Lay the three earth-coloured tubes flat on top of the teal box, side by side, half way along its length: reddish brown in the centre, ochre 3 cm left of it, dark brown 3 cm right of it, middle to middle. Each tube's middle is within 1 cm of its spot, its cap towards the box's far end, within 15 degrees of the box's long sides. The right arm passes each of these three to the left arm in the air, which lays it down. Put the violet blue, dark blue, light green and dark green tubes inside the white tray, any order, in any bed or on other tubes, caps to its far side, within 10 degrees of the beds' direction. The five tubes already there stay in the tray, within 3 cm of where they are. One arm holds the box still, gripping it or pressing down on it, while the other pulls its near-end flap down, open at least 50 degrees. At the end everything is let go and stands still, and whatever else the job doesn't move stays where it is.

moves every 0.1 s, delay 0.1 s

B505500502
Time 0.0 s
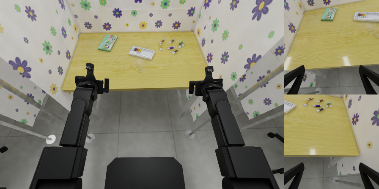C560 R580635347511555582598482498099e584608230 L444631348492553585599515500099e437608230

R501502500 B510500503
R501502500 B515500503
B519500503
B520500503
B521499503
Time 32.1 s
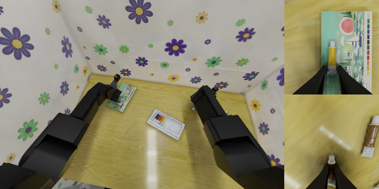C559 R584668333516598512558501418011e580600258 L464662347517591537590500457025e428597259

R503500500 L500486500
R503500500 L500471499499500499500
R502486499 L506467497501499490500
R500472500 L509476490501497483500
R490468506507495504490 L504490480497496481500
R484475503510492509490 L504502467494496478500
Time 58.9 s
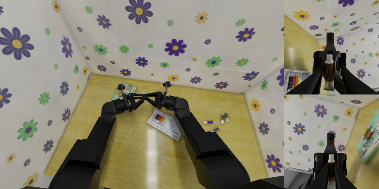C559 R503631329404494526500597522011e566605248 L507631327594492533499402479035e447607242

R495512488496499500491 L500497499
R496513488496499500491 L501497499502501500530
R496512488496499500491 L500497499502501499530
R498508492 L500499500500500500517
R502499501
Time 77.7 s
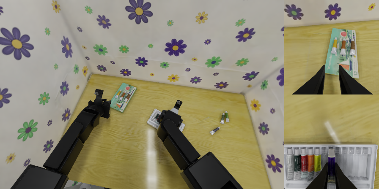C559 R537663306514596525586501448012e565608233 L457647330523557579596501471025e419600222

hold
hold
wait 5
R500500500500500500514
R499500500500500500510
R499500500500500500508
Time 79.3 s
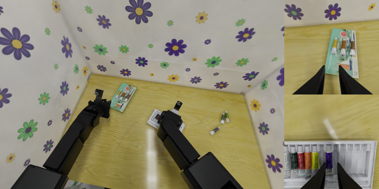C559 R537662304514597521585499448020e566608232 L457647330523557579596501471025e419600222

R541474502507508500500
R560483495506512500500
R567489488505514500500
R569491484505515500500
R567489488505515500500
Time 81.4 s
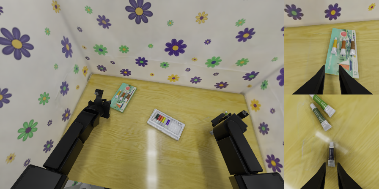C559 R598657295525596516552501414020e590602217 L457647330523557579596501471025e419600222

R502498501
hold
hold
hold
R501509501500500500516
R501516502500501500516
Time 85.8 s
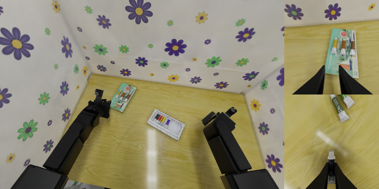C559 R587657299525594521561502421012e585604219 L457647330523557579596501472025e419600222

R431489507504484501490
R435488507505484500490
R437488508505484500490e475506503
R440490508503485500490e474505506
R442494506502487501490
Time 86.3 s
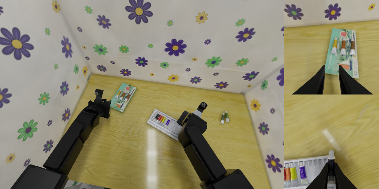C559 R556653302519592533580505440012e575607221 L457647330523557579596501472025e419600222

R466504504498492500490
R486513502493496500490
R500513505493498498490
R503510505495499498490
R503506503497500498490
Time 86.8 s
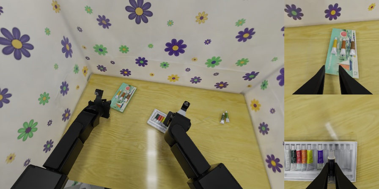C559 R543657302514595527585503448012e569608225 L457647330523557579596501472025e419600222

R502504502
R501500503
R500498503
R499497503
R499497503
R500497504e504499505
R500497504e504499505
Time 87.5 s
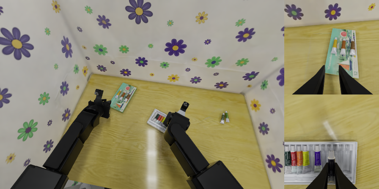C559 R543659302515596524585500448012e569608226 L457647330523557579596501472025e419600222

R501498503
R502500499
R502501499
R502501499
R502501499
R503500499
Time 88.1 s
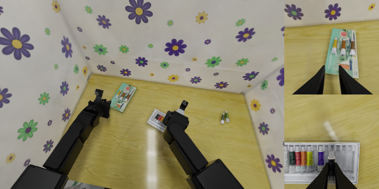C559 R542658303514596525586501448012e569608228 L457647330523557579596501472025e419600222

R503500499
R502500499
hold
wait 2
R500505500
R500508500
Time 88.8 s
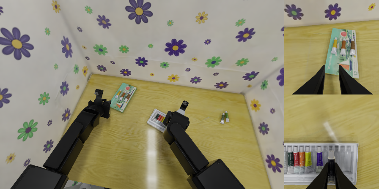C559 R543659303515596526586501448012e569608228 L457647330523557579596501472025e419600222

R500508499
R499508499
R498508500
R499507499
R498507499
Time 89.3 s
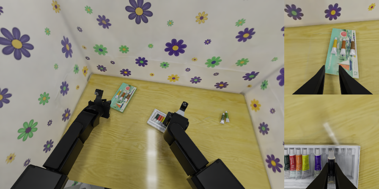C559 R543661303515595526586500449012e569608228 L457647330523557579596501472025e419600222

R497506501
R497505500
R496503499e499500503
R495501500e499500503
R497499502
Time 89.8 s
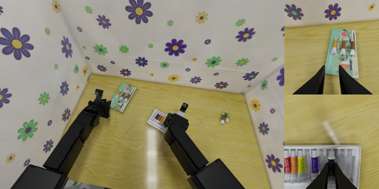C559 R544664303515596525586500448012e569608228 L457647330523557579596501472025e419600222

R497499503
R498499503
R498499503
R499499502
hold
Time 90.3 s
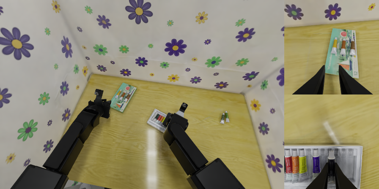C559 R543664303515596525586500448012e569608228 L457647330523557579596501472025e419600222

hold
hold
R499500500500500501514
R499500500500500501510
R500499500500500500508
R499499500
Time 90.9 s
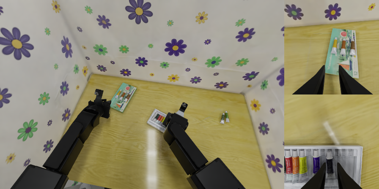C559 R543664303515596525586500448020e569608228 L457647330523557579596501472025e419600222

hold
hold
R501486500
R502472500
R519470507504498500500
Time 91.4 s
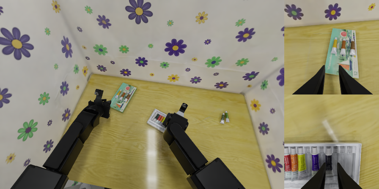C559 R543662302514596522585499448020e571607228 L457647330523557579596501472025e419600222

R541477512505497499500
R563486509504498498500
R570490509505498498500
R572490508505498497500
R571493504504498497500
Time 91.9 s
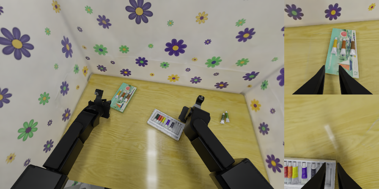C559 R563653309512595530588504453020e587603228 L457647330523557579596501472025e419600222

R571494502503498497500
R571493503503499497500
R572493504503499497500e534480486
R572495502502498497500e532479487
R570501499500499498500
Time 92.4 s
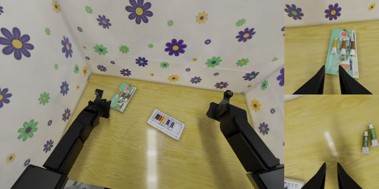C559 R592649314510591540591508460020e605595223 L457647330523557579596501472025e419600222

R569504497498500497500
R547511496494501497500
R526518495491501497500
R508518497492500499500
R504513499493500499500
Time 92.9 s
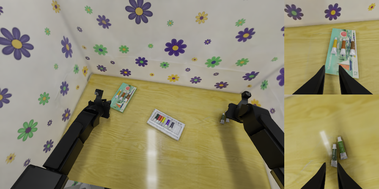C559 R613653313511593534592503460020e614589223 L457647330523557579596501472025e419600222

R503509498495500499500
R503507499497500499500
R503504498
R502502498
R501501499
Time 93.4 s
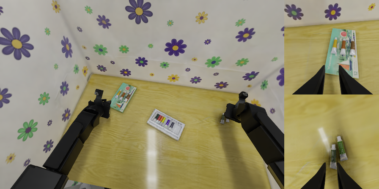C559 R614656314511595530592502460020e614589226 L457647330523557579596501472025e419600222

R501501499
R501501499
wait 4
R501509500500500500507
R502516500500501500507
R500520499
R495514498
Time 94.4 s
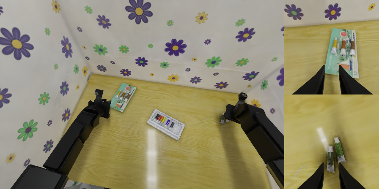C559 R615658313513595529592500460026e614589227 L457647330523557579596501472025e419600222

R495511499
R497510501
R496511500
R495511499499501501500
R495510499
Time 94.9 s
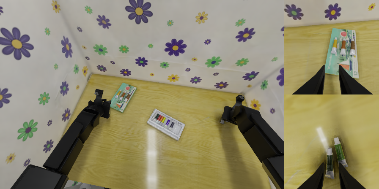C559 R616664313513595528591500459026e612590228 L457647330523557579596501472025e419600222

R495510500
R496509500500501501500
R496506500
R495504500
R495504499
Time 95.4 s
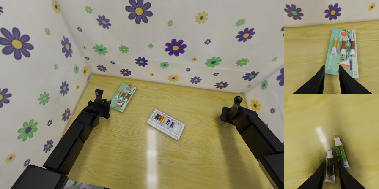C559 R616667314513595528591499458026e611591229 L457647330523557579596501472025e419600222

R495503498
R495503498
R495503498
R495503498
R496503498
hold
R502499499
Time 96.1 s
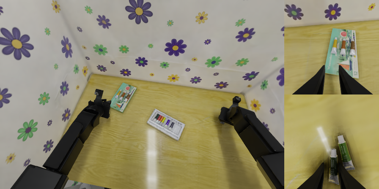C559 R614668314512595528591500458026e610592230 L457647330523557579596501472025e419600222

R502499500
R502499501
R502499500
R502499499
hold
R501499501
hold
R500499500501500500481
R500499500500500500481
R500499501500500500492
hold
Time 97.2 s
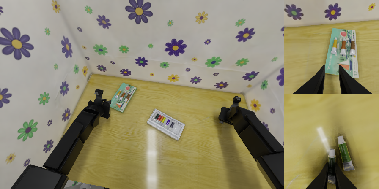C559 R614667314513595528591500458012e610592229 L457647330523557579596501472025e419600222

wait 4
R499487500
R499473500
R483470500503500500490
R472475496504500499490
R449485490504500501490
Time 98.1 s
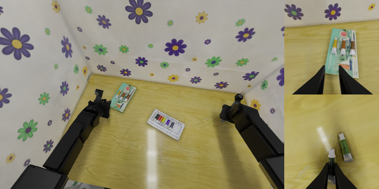C559 R612661314513595527590500456012e611591228 L457647330523557579596501472025e419600222

R434491489504501502490
R421496488504500504490
R425494488504500504490
R432492487504500503490
R432492487504500503490
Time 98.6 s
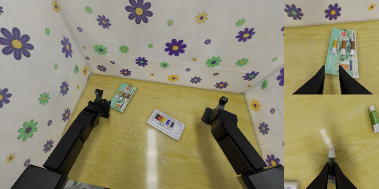C559 R585655308516593533588502452012e597599222 L457647330523557579596501472025e419600222

R431493486503501503490e454517489
R429494486503501503490e450516489
R433497486501501504490
R440500486499501503490
R465507492496501502490
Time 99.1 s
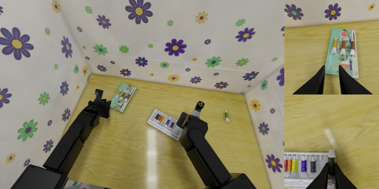C559 R557653302516592536586505450012e578606218 L457647330523557579596501472025e419600222

R480516494492499502490
R497518497492500500490
R500514500494500499490
R501507503497500499490
R501505502498500500490
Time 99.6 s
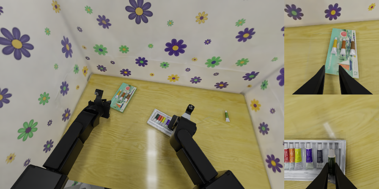C559 R547658298514595527586502449012e572607220 L457647330523557579596501472025e419600222

R500503501
R500502502
R500501502
R500500502
R500500503
R500500503
hold
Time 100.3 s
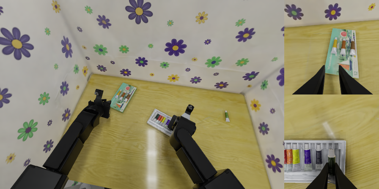C559 R548659299515596526586501449012e572607221 L457647330523557579596501472025e419600222

hold
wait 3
R499504500
R499507500
R499507499
R498507500
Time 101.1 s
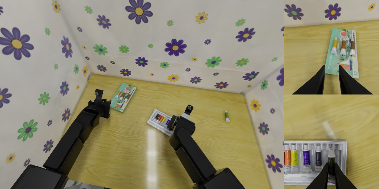C559 R548661299515596525586500449012e572607221 L457647330523557579596501472025e419600222

R497507500
R497506500
R498504501
R498504502
R497502502
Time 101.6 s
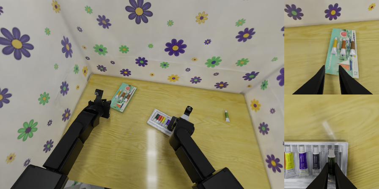C559 R548664299515596525586500449012e571607221 L457647330523557579596501472025e419600222

R497501501
R497500501
R497499501
R497499500
R497499501
R497499501
hold
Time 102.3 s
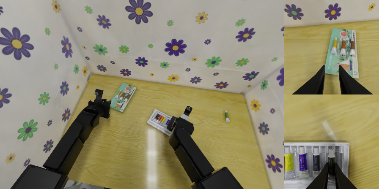C559 R548664299514596525586500449012e571608222 L457647330523557579596501472025e419600222

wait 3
R501500501
R502500502
R502500501
hold
hold
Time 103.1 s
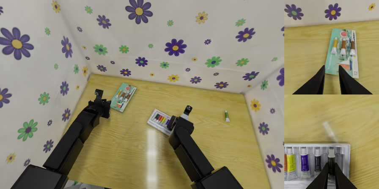C559 R548664300514596525586501449012e570608222 L457647330523557579596501472025e419600222

hold
R501501499499500500514
R501501499499500500510
R501500500500500499508
hold
hold
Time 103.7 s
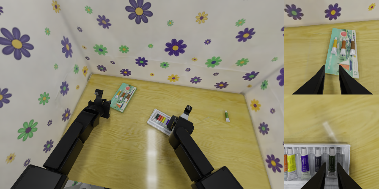C559 R548664300514596526586501449020e570608222 L457647330523557579596501472025e419600222

hold
R502487500
R503472501
R521470509504496500500
R542474516506493499500
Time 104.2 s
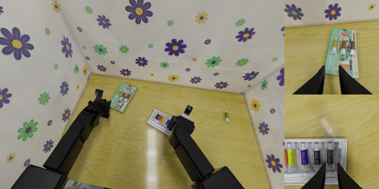C559 R548660298513597522586500449020e573607222 L457647330523557579596501472025e419600222

R565483515505493497500
R569487516506492498500
R571488516506492497500
R571489514505492497500
R571490513504492497500
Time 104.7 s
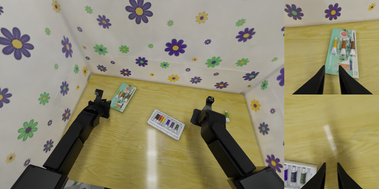C559 R572654306509595531593503463020e594601222 L457647330523557579596501472025e419600222

R572492510503492496500
R573495508503492496500e539473495
R574497507502492496500e535473497
R571501504500494497500
R568503504498495497500
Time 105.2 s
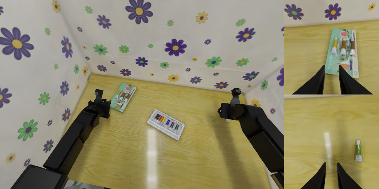C559 R605649316502590543598505483020e615588222 L457647330523557579596501472025e419600222

R547510502494498497500
R527514502492501497500
R507514501493500499500
R501516497493499500500
R499512497495499500500
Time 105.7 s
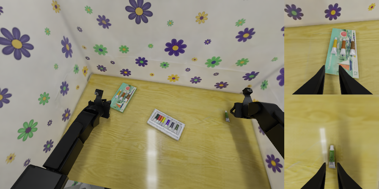C559 R621654317504594534599501486020e622581227 L457647330523557579596501472025e419600222

R498507499497500500500
R497505498
R496504499
R496503499
R495502500
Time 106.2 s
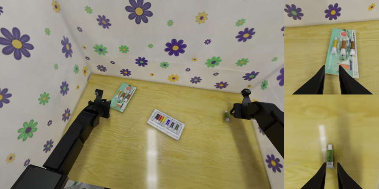C559 R622656316504595531599500486020e622581229 L457647330523557579596501472025e419600222

R495502500
R496502500
R498501500
hold
hold
R500509500500500500516
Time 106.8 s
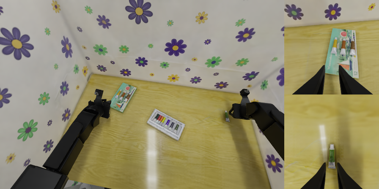C559 R621656316504595531599501486020e622582229 L457647330523557579596501472025e419600222

R500516500500500500516
R500520498499501500510
R500513497
R501509499
R502508500
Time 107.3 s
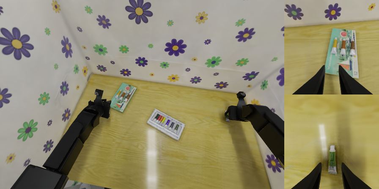C559 R621662316504595530599500486036e620584231 L457647330523557579596501472025e419600222

R501509500
R500510498
R500509499
R501509499
R501508500
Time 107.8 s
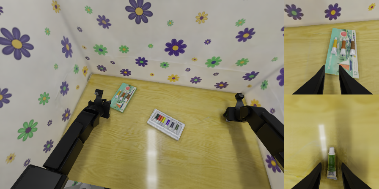C559 R621666316504595531599500486036e619584232 L457647330523557579596501472025e419600222

R501505499
R500502499
hold
hold
R500501500500500501471
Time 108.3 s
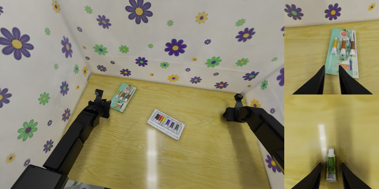C559 R621667316504595530599500486036e619585233 L457647330523557579596501472025e419600222

R500500500500500501471
R501500500500500500484
R501500500500500500495
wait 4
R500486499
R498473499
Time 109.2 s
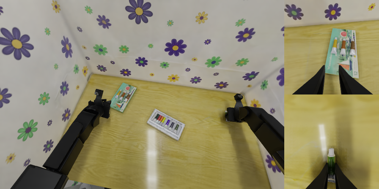C559 R621668316504595530599500486012e619585233 L457647330523557579596501472025e419600222

R479470500502501500490
R469473496502504500490
R447483492502504502490
R431489493502505503490
R421492492502505505490
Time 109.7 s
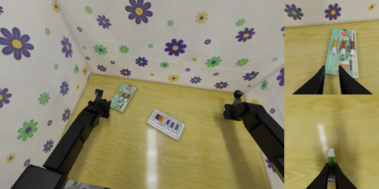C559 R613658315508595529598498478012e617586228 L457647330523557579596501472025e419600222

R424491491502505505490
R430491489501505504490
R430491490501505504490
R429491489501506504490e452523495
R429491489501506504490e449521495
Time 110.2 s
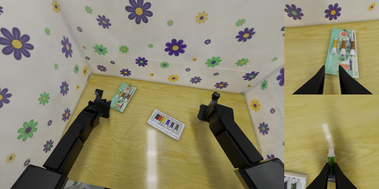C559 R578654311509596528593502463012e596599226 L457647330523557579596501472025e419600222

R428493487500507505490
R431493487500506504490
R436495488499506504490
R440498489498506504490
R463507493495503503490
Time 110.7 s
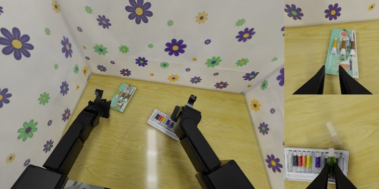C559 R549651307509596527588505452012e574607227 L457647330523557579596501472025e419600222

R483517493491501502490
R501517497492501499490
R504513501494501499490
R504508500495501499490e508498512
R503506499497501500490e509498510
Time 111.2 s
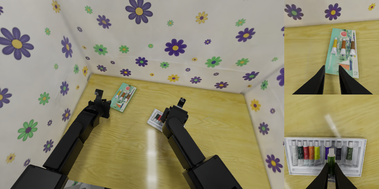C559 R538656304508598517586502450012e565608230 L457647330523557579596501472025e419600222

R504502501
R509502499
R508502499
R507502499
R506501499
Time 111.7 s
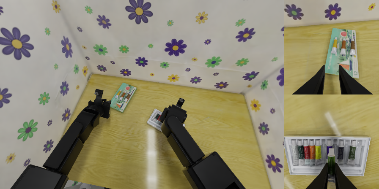C559 R537657304506599514586502449012e566608233 L457647330523557579596501472025e419600222

R505501499
R503500499
hold
hold
hold
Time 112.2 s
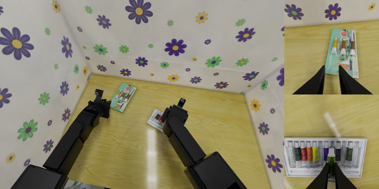C559 R539658304507599514586501449012e567608233 L457647330523557579596501472025e419600222

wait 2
R500504500
R501507500
R502507499
R501508498
R501509499
